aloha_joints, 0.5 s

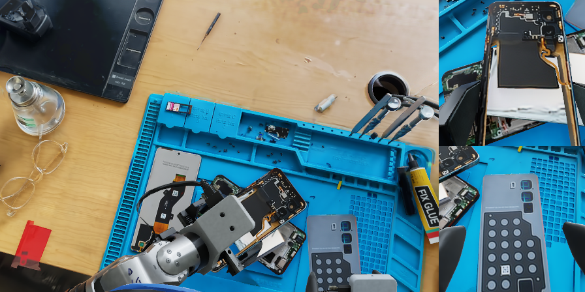R joints 43 -47 12 -48 33 19 -19, 139 -166 49, 75 16 -64, 20 -98 -1, 81. L joints -3 18 -40 -34 -9 59 5, 186 -15 28, 54 -50 -68, -69 -72 -1, 75. Camera 89 -4 721, 28 6 -96, 20 -98 0
[-0.053, 0.312, -0.695, -0.595, -0.163, 1.026, 0.085, 0.92, 0.748, -0.813, 0.213, -0.841, 0.569, 0.329, -0.324, 0.99]

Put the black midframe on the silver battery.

[-0.058, 0.313, -0.696, -0.599, -0.167, 1.016, 0.084, 0.78, 0.748, -0.813, 0.213, -0.841, 0.569, 0.329, -0.324, 1.00]
